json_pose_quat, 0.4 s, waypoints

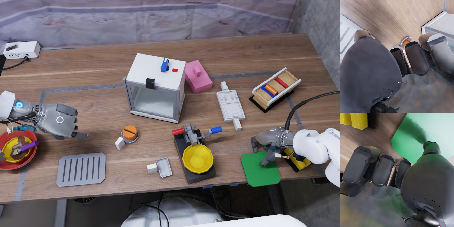R 368 -323 19, -21 0 -98, -98 2 21, 47, tips -36 -129 250, -34 -188 251, -8 -135 152, 11 -139 143, 32 -146 135. L 461 313 126, 25 3 -97, 1 -100 -3, 57, tips -26 134 243, -25 200 243, 0 141 147, 18 145 139, 35 150 128. Camera 36 32 885, 53 -5 -84, -10 -100 0
{"right": {"position": [0.368, -0.323, 0.019], "rotation": [0.077, 0.697, -0.709, -0.075], "gripper": 0.047, "thumb": [-0.036, -0.129, 0.250], "index": [-0.034, -0.188, 0.251], "middle": [-0.008, -0.135, 0.152], "ring": [0.011, -0.139, 0.143], "little": [0.032, -0.146, 0.135]}, "left": {"position": [0.461, 0.313, 0.126], "rotation": [0.014, -0.992, -0.003, -0.129], "gripper": 0.057, "thumb": [-0.026, 0.134, 0.243], "index": [-0.025, 0.200, 0.243], "middle": [0.000, 0.141, 0.147], "ring": [0.018, 0.145, 0.139], "little": [0.035, 0.150, 0.128]}}

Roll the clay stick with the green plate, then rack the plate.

{"right": {"position": [0.352, -0.322, 0.014], "rotation": [0.081, 0.697, -0.708, -0.080], "gripper": 0.050, "thumb": [-0.036, -0.130, 0.249], "index": [-0.033, -0.187, 0.251], "middle": [-0.009, -0.135, 0.152]}, "left": {"gripper": 0.060}}
